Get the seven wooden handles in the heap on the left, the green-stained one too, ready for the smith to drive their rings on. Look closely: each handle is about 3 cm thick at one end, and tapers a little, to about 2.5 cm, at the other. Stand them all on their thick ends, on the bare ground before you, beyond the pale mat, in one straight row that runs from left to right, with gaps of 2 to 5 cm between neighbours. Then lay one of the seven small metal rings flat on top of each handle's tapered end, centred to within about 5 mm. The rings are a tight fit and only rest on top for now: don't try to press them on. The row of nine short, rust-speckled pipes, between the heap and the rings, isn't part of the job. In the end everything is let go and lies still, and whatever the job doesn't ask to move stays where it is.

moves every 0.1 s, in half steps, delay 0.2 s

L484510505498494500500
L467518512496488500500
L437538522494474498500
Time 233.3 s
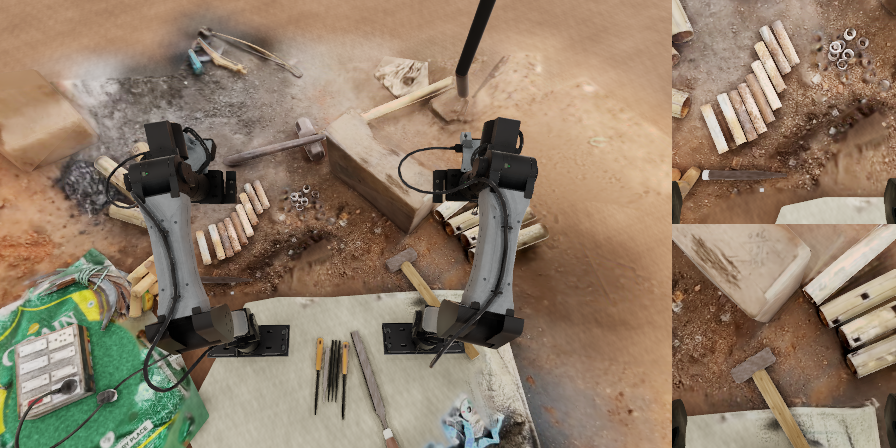C563 R566667359501589545600499498098 L428666358500588548600499501099

L412552529492466498500
L385572521488456495500
L369582514488450495500
L362590496486446495500
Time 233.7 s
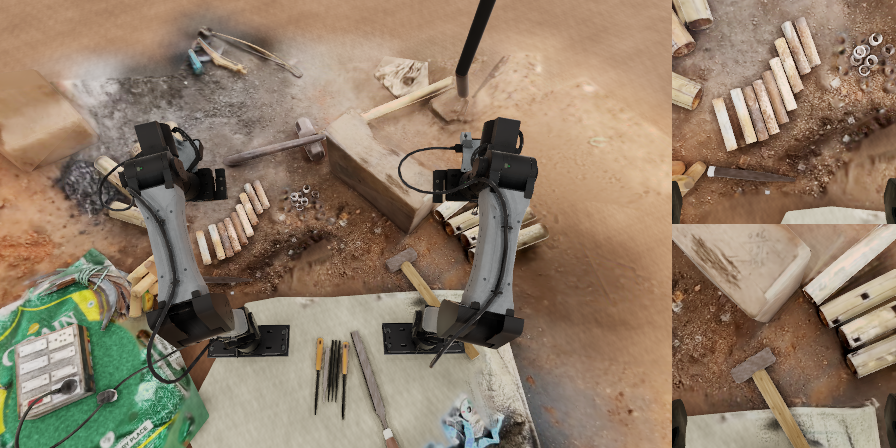C563 R566667359501589545600499498098 L415674362494590544598498518099

L363592484486446495500
L366592468488446493500
L368594456488448493500
L377596441488448493500
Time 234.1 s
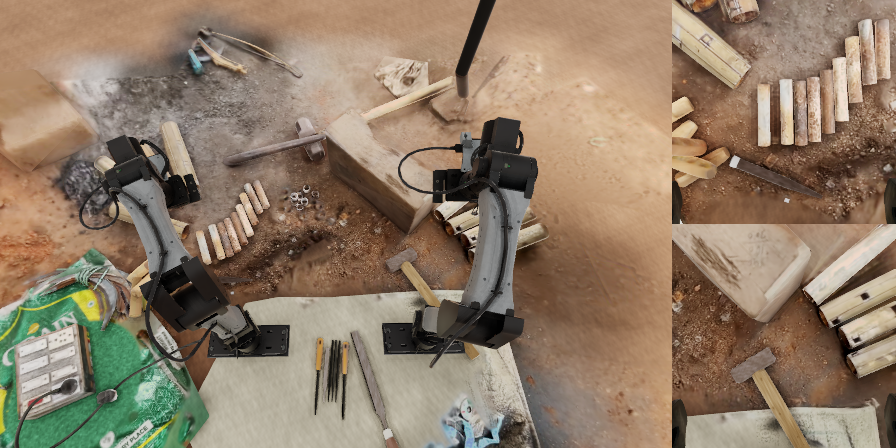C563 R566667359501589545600499498098 L392690361485593534589498546099

L382598433488448493500
L395596422489450491500
L401596414489450491500
L423582417490456493500
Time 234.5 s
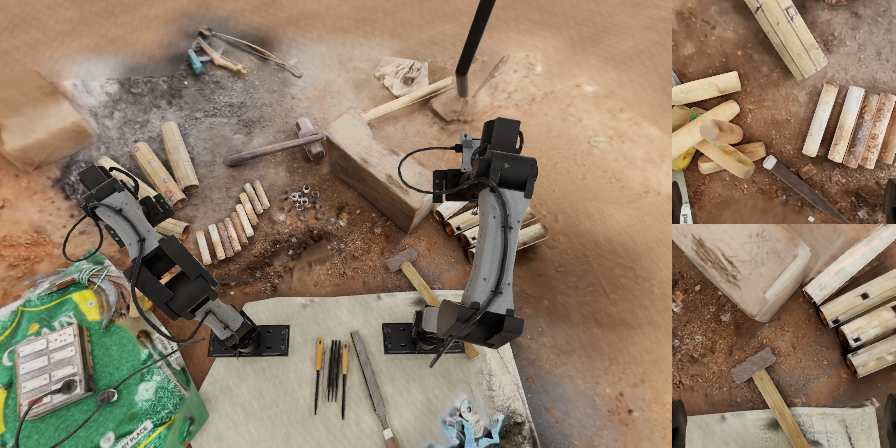C563 R566667359501589545600499498098 L371706351480595523571498570099

L438572424492462494500
L457550443494472496500
L469538456496480498500
L481522475498488500500
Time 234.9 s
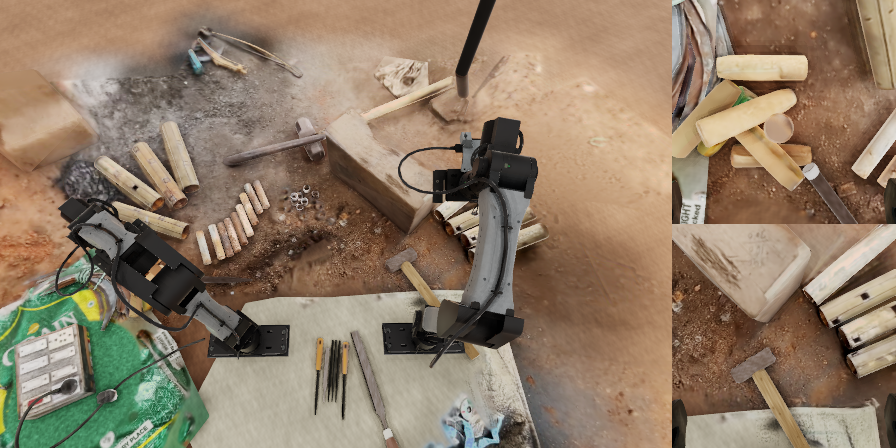C563 R566667359501589545600499499098 L360719338480597514554499584099

L491512485498494500500
L492506494
L492506496
L494504496
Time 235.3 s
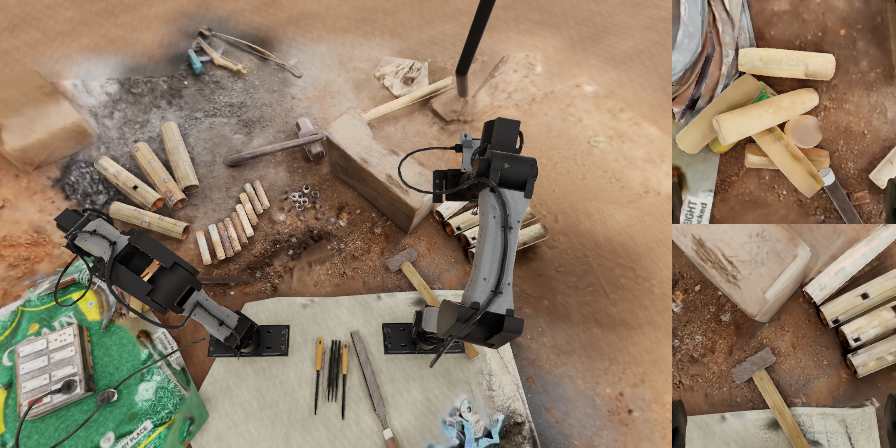C563 R566667359501589545600499499098 L359721336480597512551500586099

L494504496
L494502496
L494502498
hold
hold
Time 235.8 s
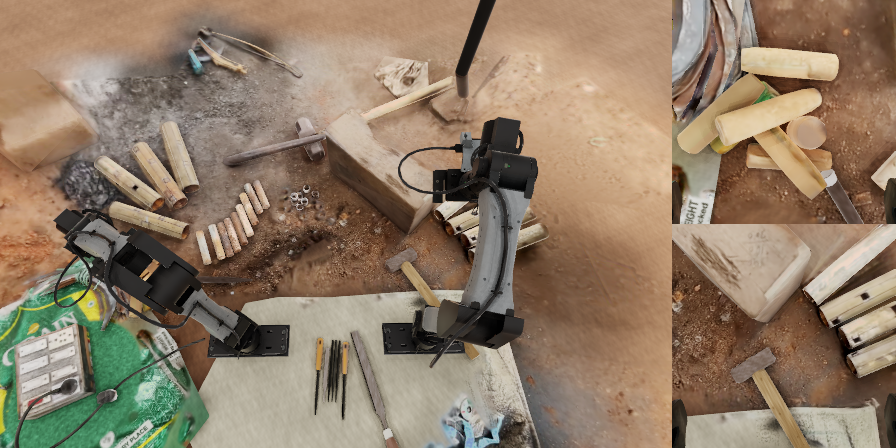C563 R566667359501589545600499499098 L358722335480597512551500586099

hold
hold
L510508509498494506460
L519518517493488512460
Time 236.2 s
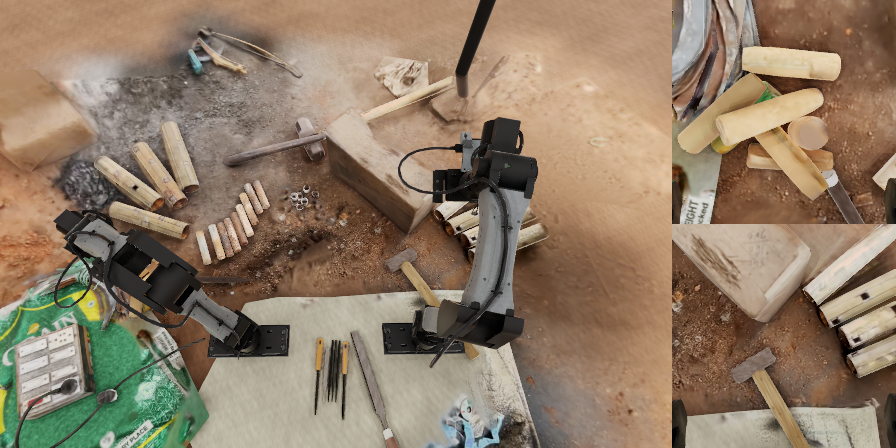C563 R566667359501589545600499499098 L358722335480597512550500586099

L547534521487474523472
L564538528486464537489
L573528518493452552495
L568514506502444562500
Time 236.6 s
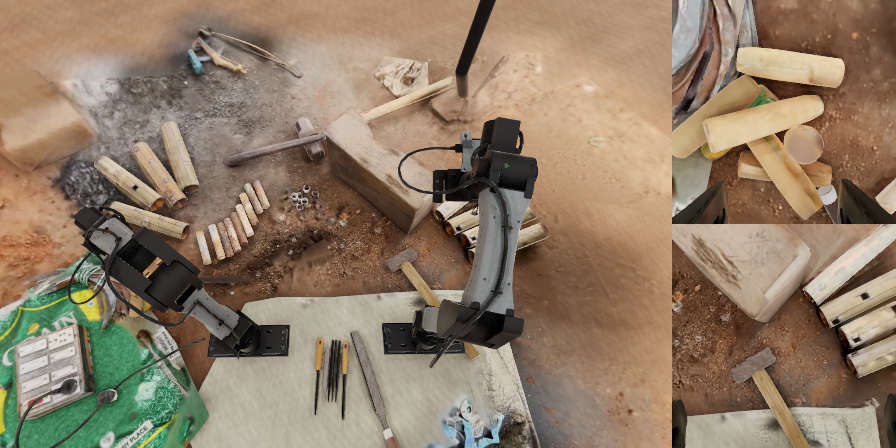C563 R566667359501589545600499499098 L363730340470595505544510589050

L547504491508446559500
L529500482513452553500
L497500478510466537500
L477504475507476524500
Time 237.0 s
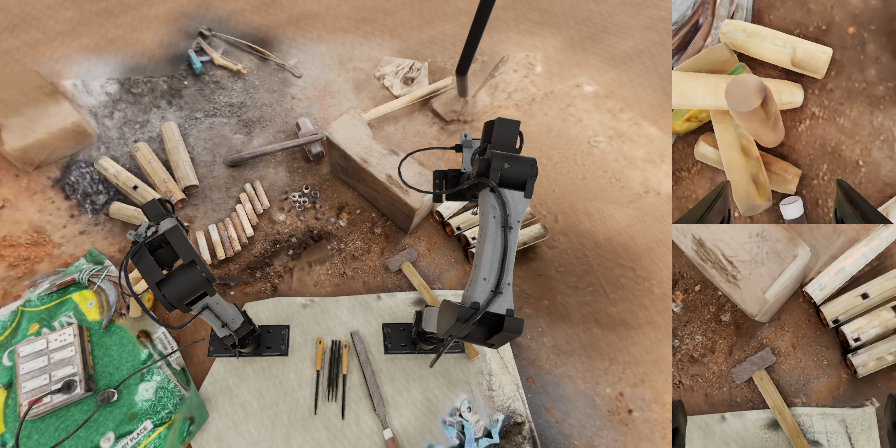C563 R566667359501589545600499499098 L374737343444583498521517596049

L481498487503488514500
L493502486496494506500
L501504486494496502500
L501502488
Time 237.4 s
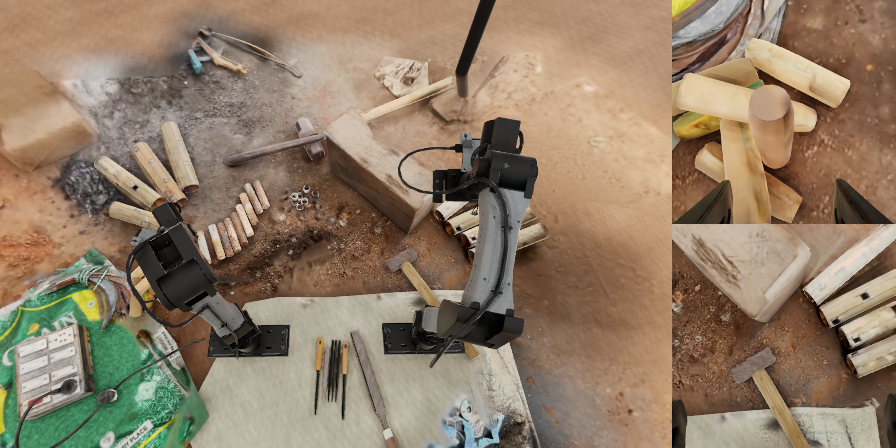C563 R566667359501589545600499499098 L371737342437577496511514598049

L501502490
L503502490
L502502492
L502502492
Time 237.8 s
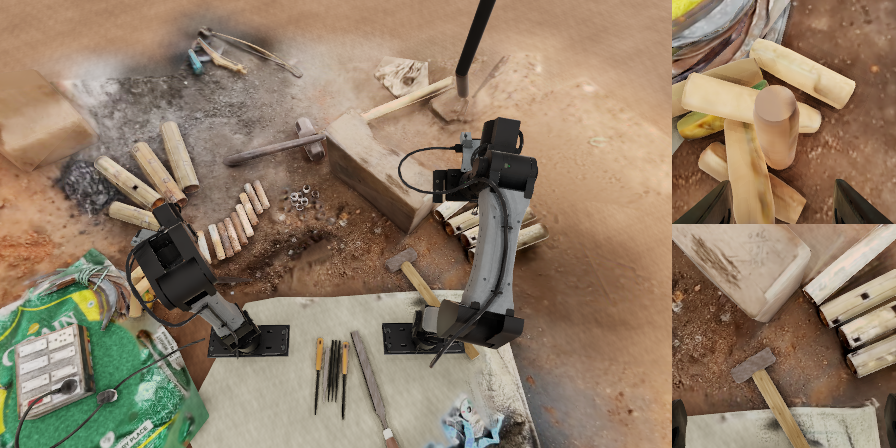C563 R566667359501589545600499499098 L371736341436577495510514598049

L502502494
L502502496
hold
hold
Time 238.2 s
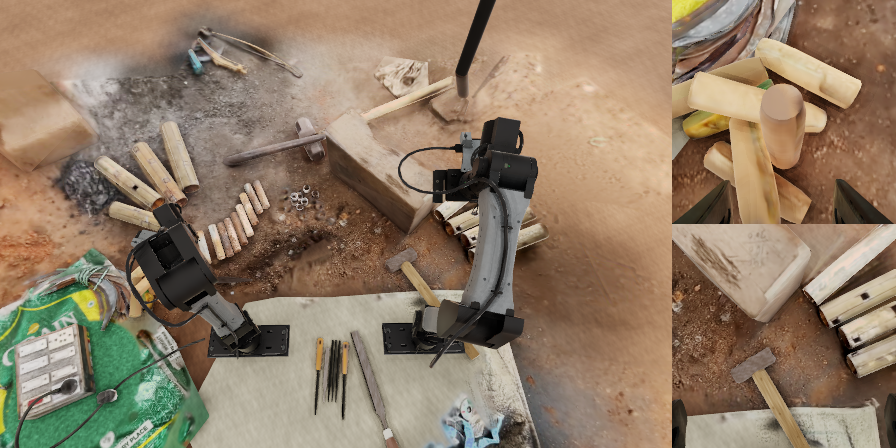C563 R566667359501589545600499499098 L371737340436577494509516598049

hold
L492512502500496502500
L484524501500492504500
L466542502500484508500
L450548501499478512500
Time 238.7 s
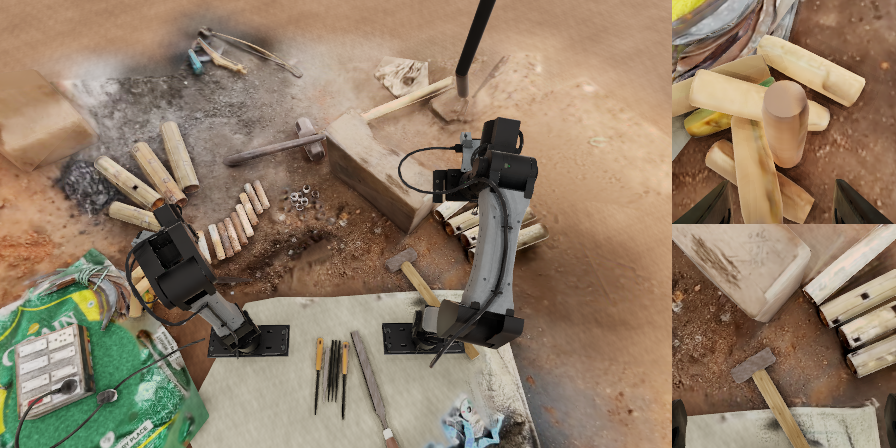C563 R566667359501589545600499499098 L371739340436577492508517598049

L446542501499482510500
L444526507505490510500
L451508515507496510500
L461502516504500506500
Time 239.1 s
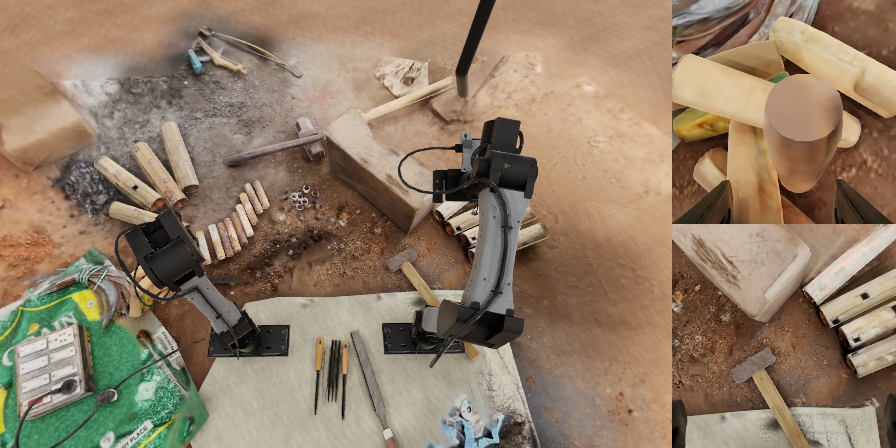C563 R566667359501589545600499499098 L365749337435575484498520598049

L473496518
L479490521504504504500
L481488521504504504500
L483488521504502504500
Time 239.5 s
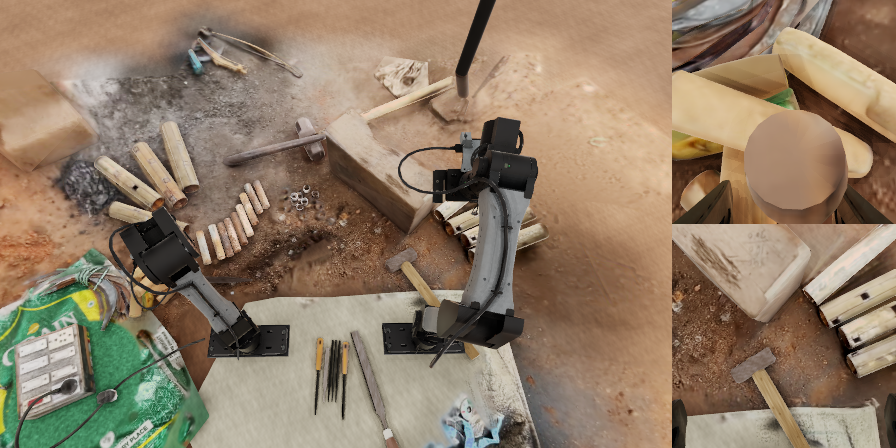C563 R566667359501589545600499499098 L362751337435574483497520598049

L483488521506502504500
L483488519506502504500
L487490515
L493494510
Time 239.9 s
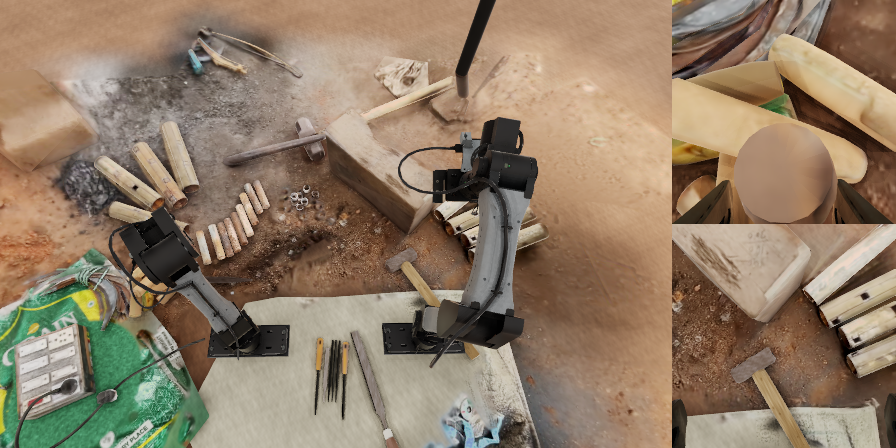C563 R566667359501589545600499499098 L361750338434574484497518598049

L496498508
hold
hold
hold
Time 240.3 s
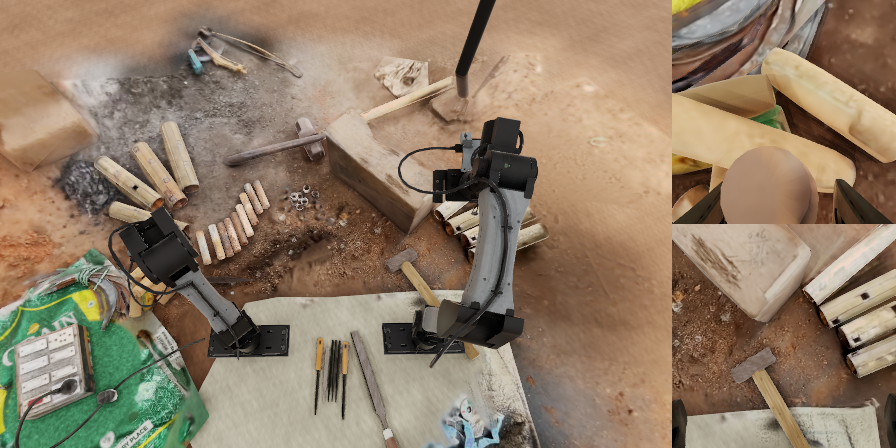C563 R566667359501589545600499499098 L360749339433573485497518598049

hold
L502500502500500500466
L502500500500500500466
L502500500500500500484
L502500500500500500485
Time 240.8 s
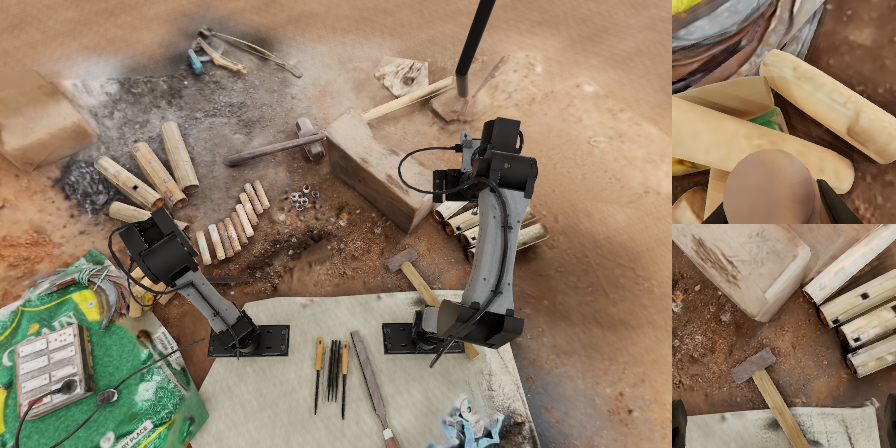C563 R566667359501589545600499499098 L360750339433573485497518598031

L502500500500500500485
L494482506
L487464509
L493446524502506500490
L500432536506510502490
L524430566510524505490
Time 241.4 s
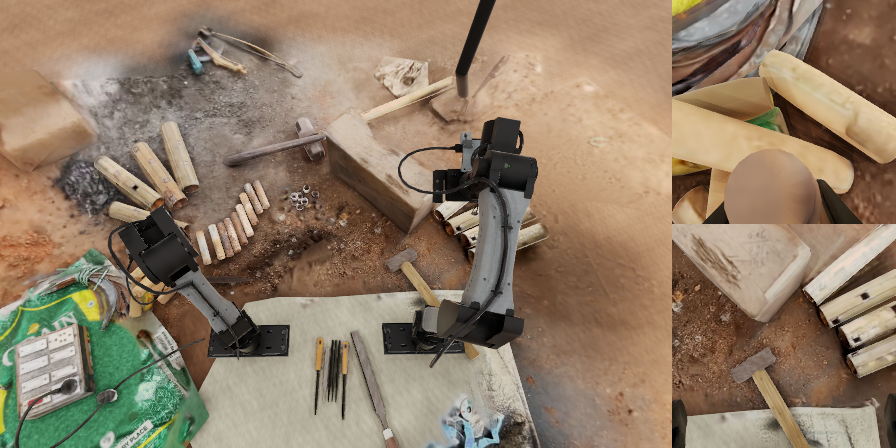C563 R566667359501589545600499499098 L360748340435574483498520598031

L543434593512536505490
L575450617512550501490
L591460624510558497490
L607464625510562497490
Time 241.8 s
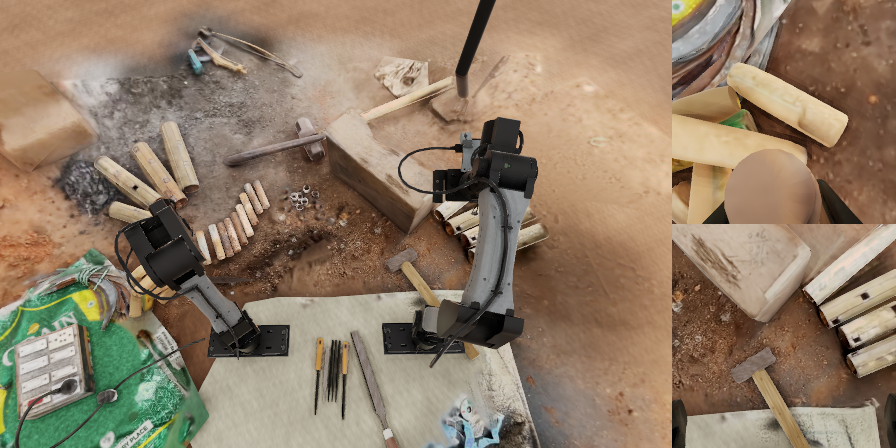C563 R566667359501589545600499499098 L366742351434575496513517598031

L615466623512564497490
L623468616512564497490
L630472608512562497490
L636474596510562497490
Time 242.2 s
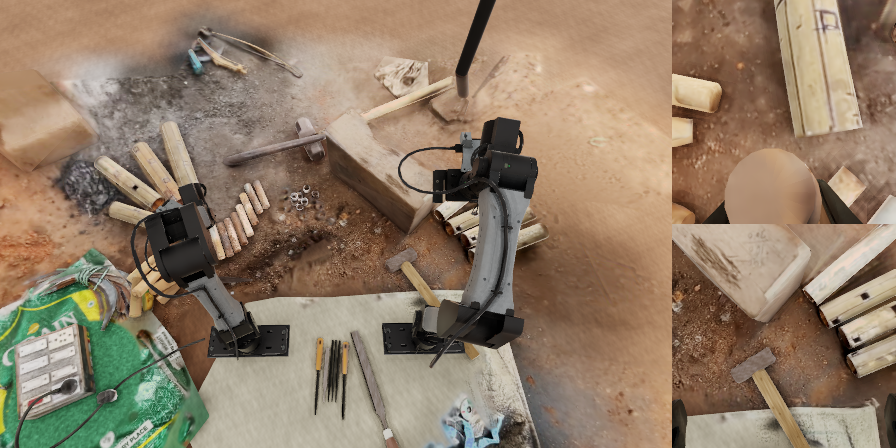C563 R566667359501589545600499499098 L384740372439576521546512588031

L641476589510562497490
L648476577510564497490
L654476569510564497490
L659478556508564496490
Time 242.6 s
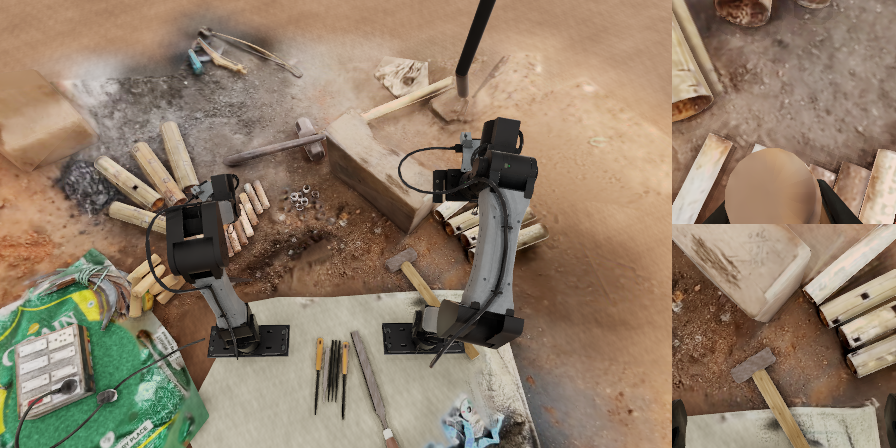C563 R566667359501589545600499499098 L407739387452576544573507568031

L664480546508564496490
L666482532508564496490
L669484522508564496490
L670488508508564498490
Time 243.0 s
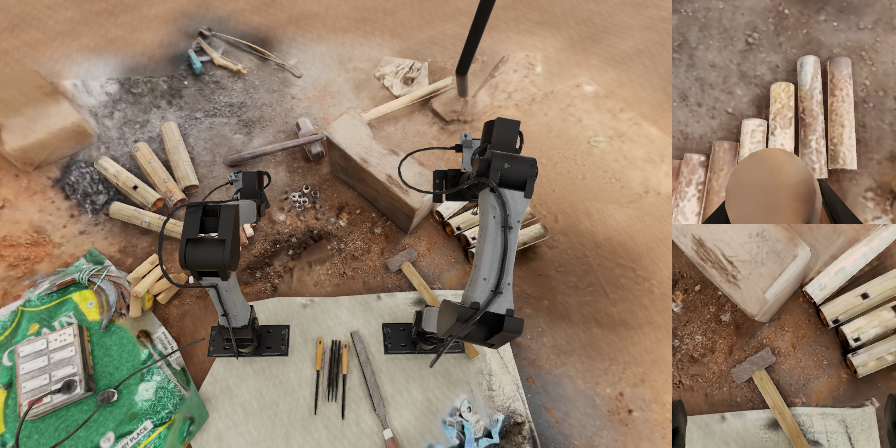C563 R566667359501589545600499499098 L433737397471574561592503540031

L671492496506562498490
L669500480504562498490
L666504470504562498490
L665510458504562498490
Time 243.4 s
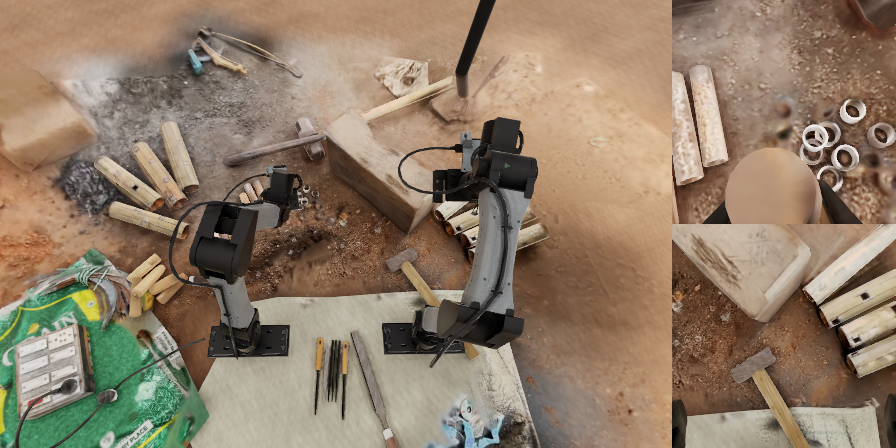C563 R566667359501589545600499499098 L461734400494570571600500508031

L662518446502562500490
L658522431500564502490
L657522423502564502490
L652524413504562500490
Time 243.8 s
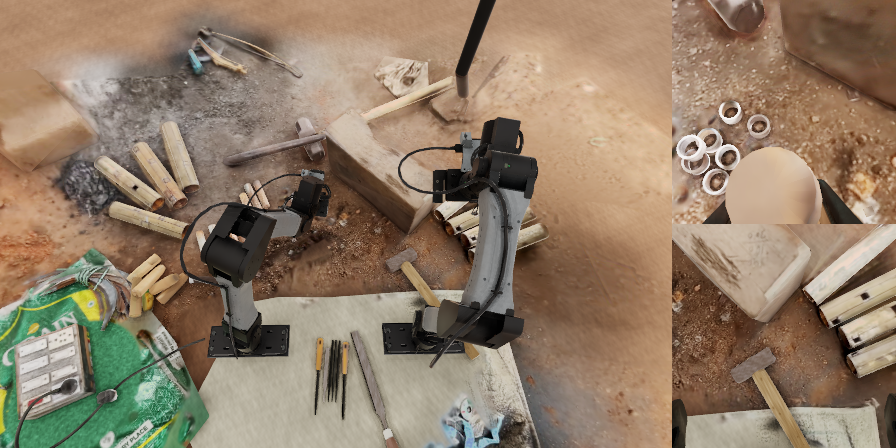C563 R566667359501589545600499499098 L488733395519566573597499476031

L646528405504562500490
L631538396502558500490
L621544395502554500490
L590556405502544502490
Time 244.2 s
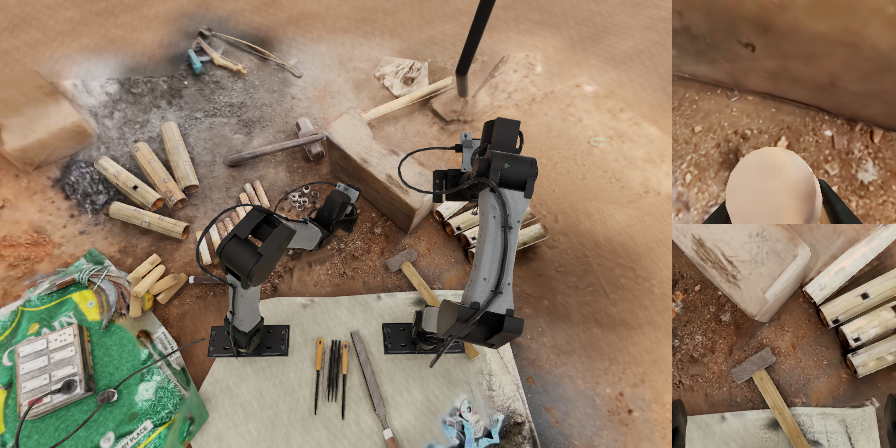C563 R566667359501589545600499499098 L514735383543561567584500446031

L565568416500534504490
L532568438498520506490
L515562455496512506490
L504540470496506504490
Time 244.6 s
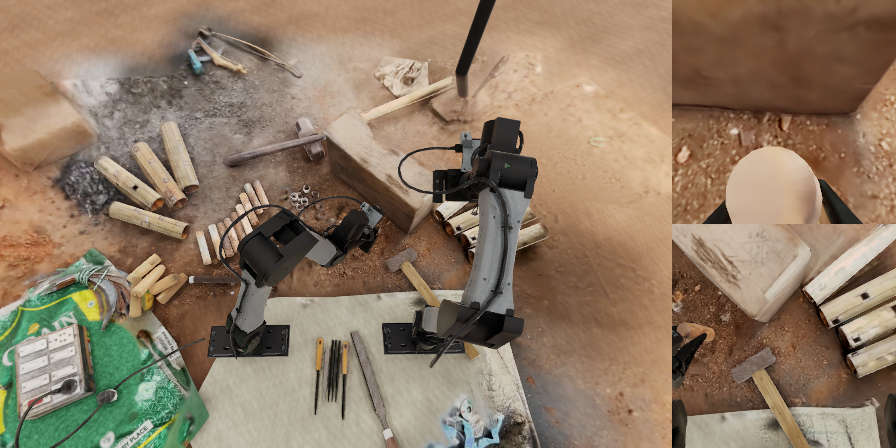C563 R566667359501589545600499499098 L528743372555559559573501431031

L499522478498504502490
L497512482
L497510482
L495514482496504504490
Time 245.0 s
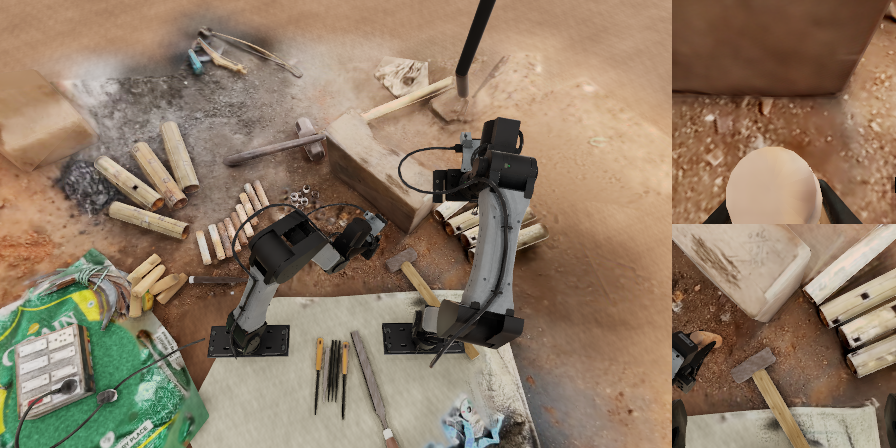C563 R566667359501589545600499499098 L529746371556559558572501430031

L495514482496504504490
L497510486
L499506488
L500502492
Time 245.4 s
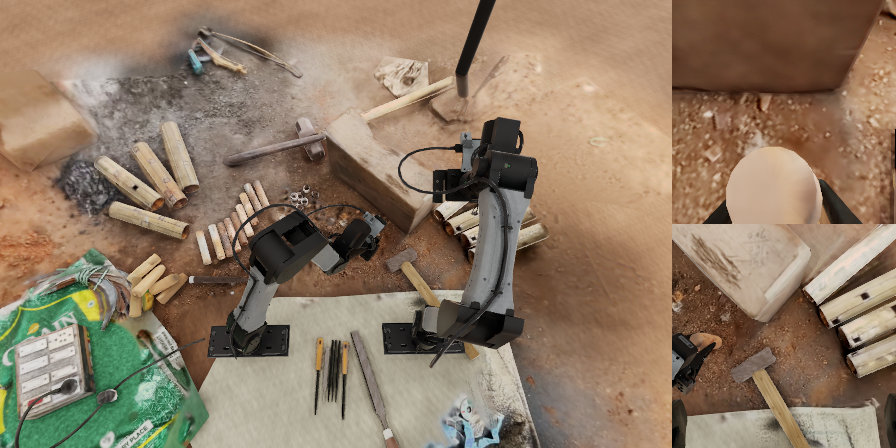C563 R566667359501589545600499499098 L528747369556560558571501430031

hold
hold
hold
hold
